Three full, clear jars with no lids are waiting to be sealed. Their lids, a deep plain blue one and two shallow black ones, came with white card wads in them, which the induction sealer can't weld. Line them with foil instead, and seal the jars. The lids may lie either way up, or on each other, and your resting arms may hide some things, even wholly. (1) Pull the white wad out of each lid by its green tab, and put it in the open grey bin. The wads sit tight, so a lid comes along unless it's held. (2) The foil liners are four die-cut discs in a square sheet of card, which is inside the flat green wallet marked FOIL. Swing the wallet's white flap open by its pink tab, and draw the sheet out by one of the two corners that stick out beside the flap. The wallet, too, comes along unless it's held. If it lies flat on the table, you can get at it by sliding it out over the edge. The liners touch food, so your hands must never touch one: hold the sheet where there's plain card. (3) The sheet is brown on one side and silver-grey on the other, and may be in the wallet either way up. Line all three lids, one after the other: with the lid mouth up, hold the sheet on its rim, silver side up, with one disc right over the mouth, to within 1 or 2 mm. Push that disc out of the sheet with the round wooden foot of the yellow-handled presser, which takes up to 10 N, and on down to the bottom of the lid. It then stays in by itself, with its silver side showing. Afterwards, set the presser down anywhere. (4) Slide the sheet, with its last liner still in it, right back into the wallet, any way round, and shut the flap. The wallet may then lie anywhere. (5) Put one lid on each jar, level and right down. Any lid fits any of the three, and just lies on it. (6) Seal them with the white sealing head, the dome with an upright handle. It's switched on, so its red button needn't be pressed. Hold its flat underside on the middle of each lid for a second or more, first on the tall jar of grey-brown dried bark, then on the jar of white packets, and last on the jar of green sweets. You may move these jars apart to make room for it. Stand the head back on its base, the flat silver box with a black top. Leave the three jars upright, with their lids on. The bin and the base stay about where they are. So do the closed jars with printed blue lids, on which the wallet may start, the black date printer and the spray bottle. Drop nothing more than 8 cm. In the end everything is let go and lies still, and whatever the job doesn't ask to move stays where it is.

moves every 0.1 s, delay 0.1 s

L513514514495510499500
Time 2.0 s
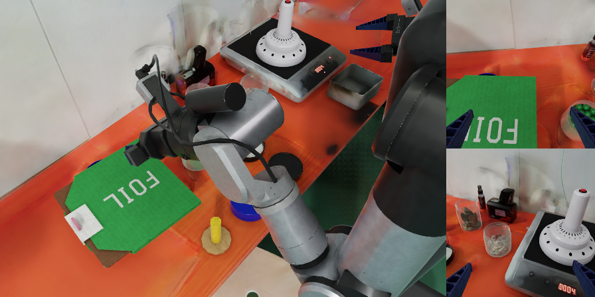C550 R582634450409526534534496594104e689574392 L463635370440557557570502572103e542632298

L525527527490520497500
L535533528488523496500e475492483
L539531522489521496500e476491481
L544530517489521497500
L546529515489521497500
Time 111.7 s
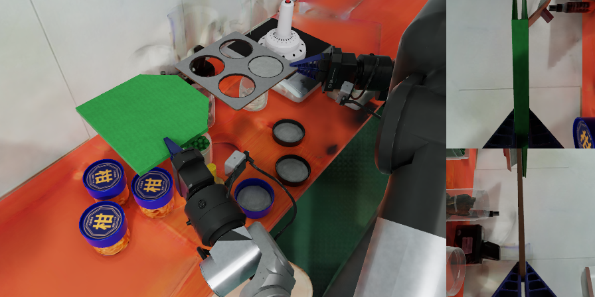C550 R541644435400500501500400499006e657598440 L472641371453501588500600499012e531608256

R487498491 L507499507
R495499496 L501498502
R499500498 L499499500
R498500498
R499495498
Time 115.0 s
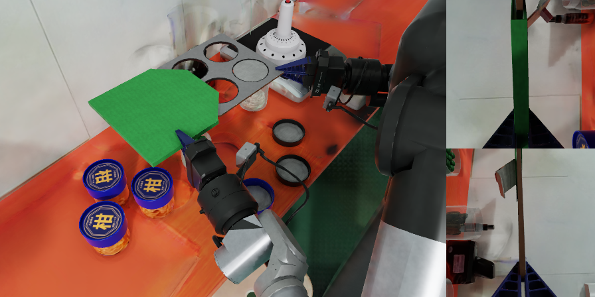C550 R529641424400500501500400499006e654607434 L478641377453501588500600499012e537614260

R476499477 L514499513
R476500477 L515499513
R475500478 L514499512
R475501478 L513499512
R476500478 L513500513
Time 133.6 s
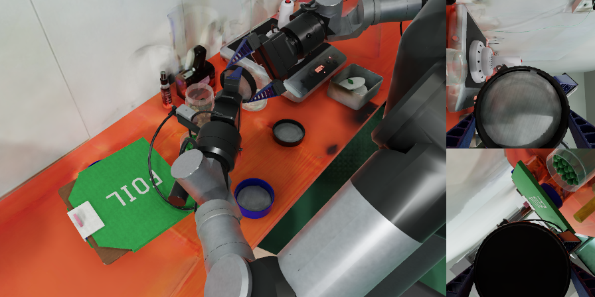C550 R508639410420527447551577462092e627605448 L509638412519499598500400499091e513615284

R501500499500500500482
hold
hold
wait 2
L500500500500500500514
L500500500500500500514
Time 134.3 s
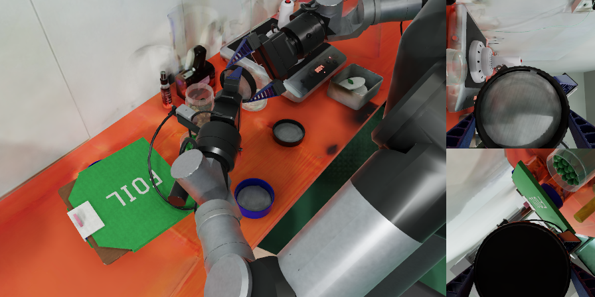C550 R508639410420527447551577462092e627605448 L509638412519499598500400499092e513615284

L500500500500500500511
hold
hold
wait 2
L489500486
L479500471
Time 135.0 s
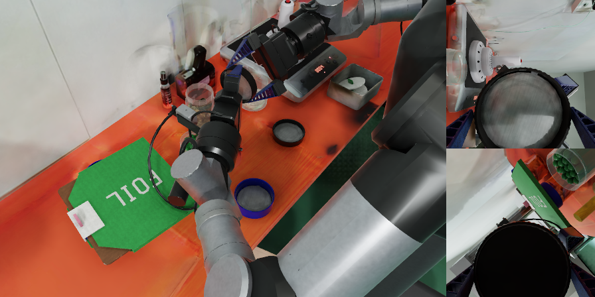C550 R508639409420527447551577462092e627605448 L509637411521498598499400498103e511613283

R510504515510494503490 L485503465496508514500
R520509529519487506490 L501502467493517528500
R521511539526485509490 L507501469493521533500
R520512536530483511490 L509507469492521532500
R520512534531482511490 L509514469492521532500e484470494
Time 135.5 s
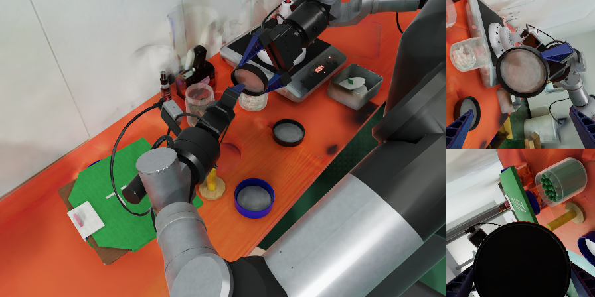C550 R516644419428536441547588497092e626602450 L507639395539519590536407504103e503601277

R519512534531482510490 L509517469492522533500e488473495
R519512533531482510490 L508520469492522532500
R520511533531481510490 L507522469493521532500
R520512533530481510490 L509527468493522531500
R520512533530481511490 L509529468492522531500
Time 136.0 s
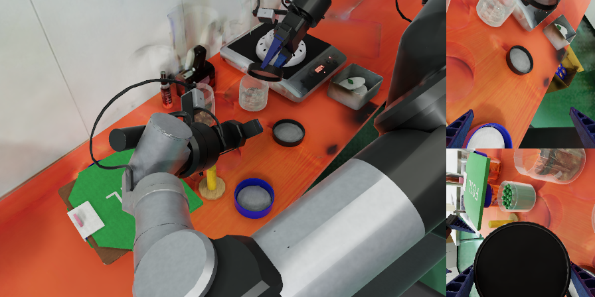C550 R527651436439557445519578559092e626595455 L511650379547558567582443492103e497587275

R520512532531482511490 L509533468492521532500
R521512531531482510490 L510536468492521531500
R521512530530481510490 L511541469492522530500
R521512531530481510490e522497497 L510545470493521529500e504517502
R521513531531481510490 L510527482496512515500e505516500
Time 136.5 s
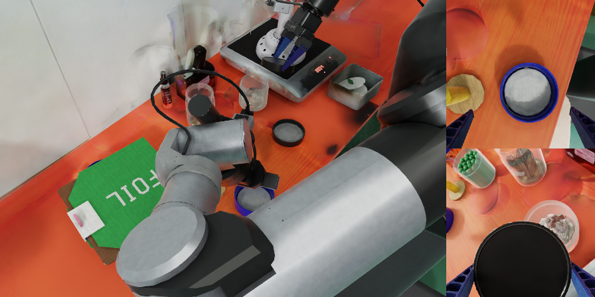C550 R538658454443573461480533592092e633590456 L513670363523588542592494462103e494580275

R520512531530481511490 L510508492498503502500
R512507517517490506490
R505502504504498501490
R498498499
R499498501
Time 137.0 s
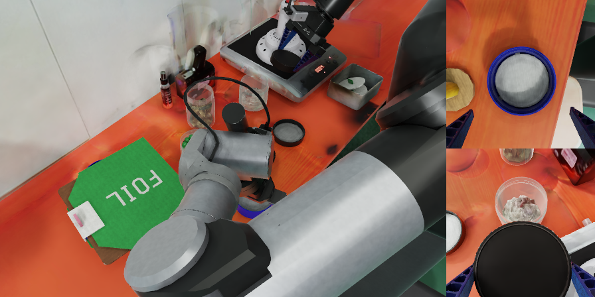C550 R544663463441577474459500591092e641589454 L516675360519591538590499456103e495584275

R499498501
R499498500
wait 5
R481506492
R462512483
R452514477
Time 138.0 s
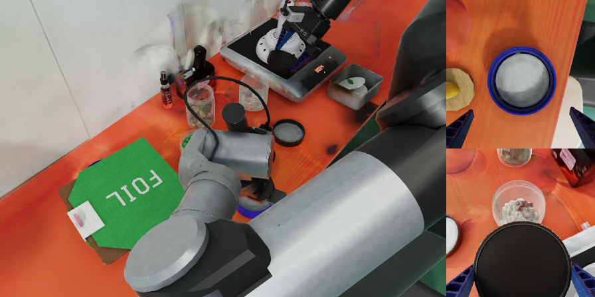C550 R537665460441577474459500591092e637591454 L516675360519591538590499456103e495584275

R453514479
R470514487
R487514494
R495511500
R493504496
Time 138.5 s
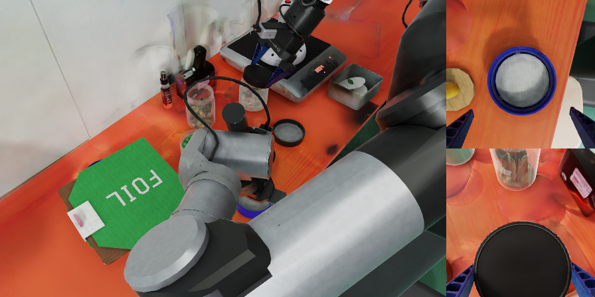C550 R524671454441577474459500591092e624598453 L516675360519591538590499456103e495584275

R492501497
R493502497
R496506498503501494490
R498508499506501487490
R497507497507499484490
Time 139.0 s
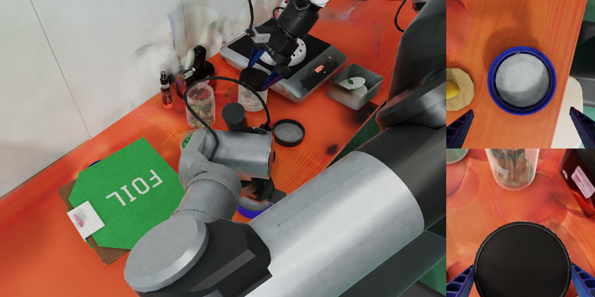C550 R522673454448583478460500592092e619598453 L516675360519591538590499456103e495584275

R497507498507499484490
R499505499504499491490
R499501500502499497490
hold
hold
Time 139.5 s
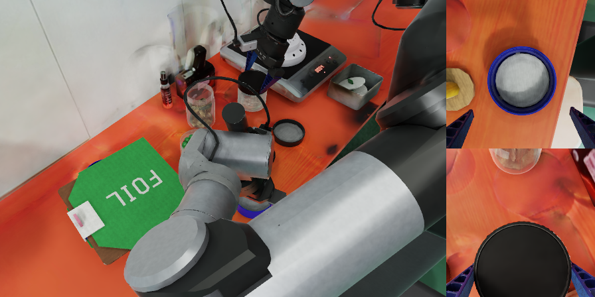C550 R521674453461590483459499591092e609596453 L516675360519591538590499456103e495584275

hold
hold
R500501500500501500514 L503514506
R500501499500500500512 L506528512
R500485499500500500510 L511536513
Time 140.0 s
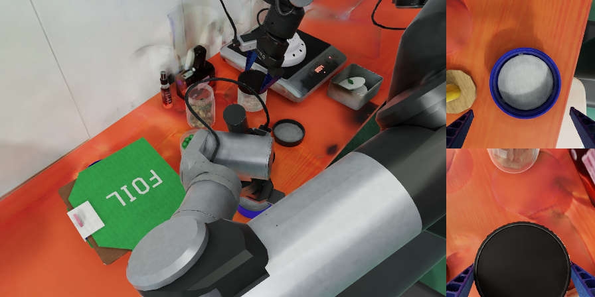C550 R521674453461591483460499591101e609595454 L517680362519591538590500456103e496588277

R500470499 L510536513
R498469494488509498500 L508525509
R498478486476519495500 L505514505
R499483487472524493500 L501506503500500500476
R498483487471523494500 L502503501500500500476
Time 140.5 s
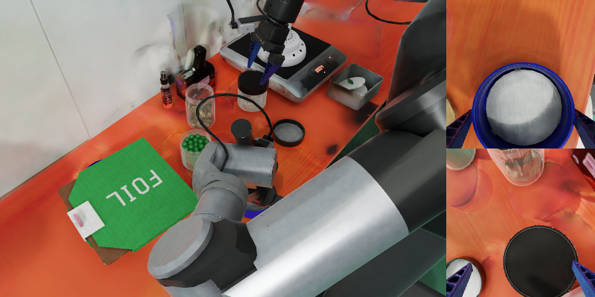C550 R521663448462586467481528594103e608593455 L519690366519591538590500456096e498597283

R498483487471523494500 L501501500500501500483
R499484486472523493500 L502501500500501500483
R500484485472523492500 L501501500500500500483
R500484485471523492500
R500485486471523493500
